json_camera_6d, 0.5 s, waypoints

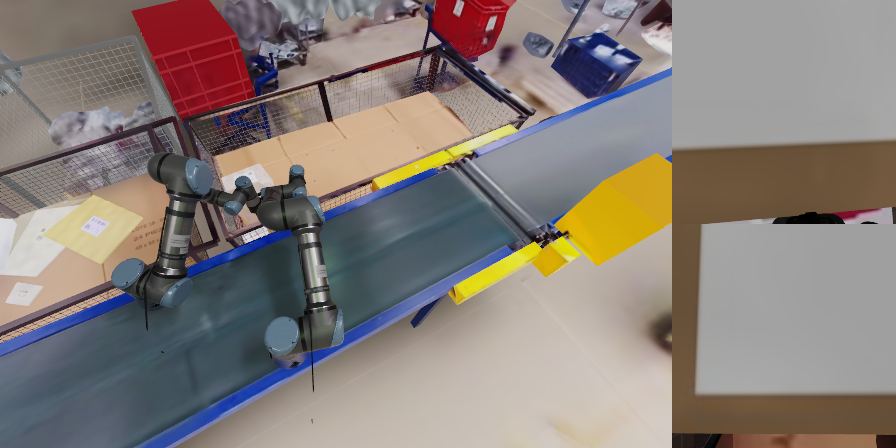R -254 -70 1773, -19 64 74, -45 -73 52, 88. L -406 -11 1720, 14 62 77, 45 66 -60, 0. Camera 1628, 0 -53 -85
{"right": {"position": [-0.254, -0.070, 1.773], "rotation": [-0.871, 0.238, -0.429, -0.453, -0.727, 0.516], "gripper": 0.088}, "left": {"position": [-0.406, -0.011, 1.720], "rotation": [0.882, -0.432, 0.189, 0.451, 0.657, -0.604], "gripper": 0.000}}

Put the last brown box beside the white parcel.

{"right": {"position": [-0.243, -0.094, 1.742], "rotation": [-0.887, 0.197, -0.419, -0.412, -0.747, 0.522], "gripper": 0.088}, "left": {"position": [-0.422, -0.033, 1.686], "rotation": [0.864, -0.470, 0.182, 0.479, 0.655, -0.584], "gripper": 0.000}}
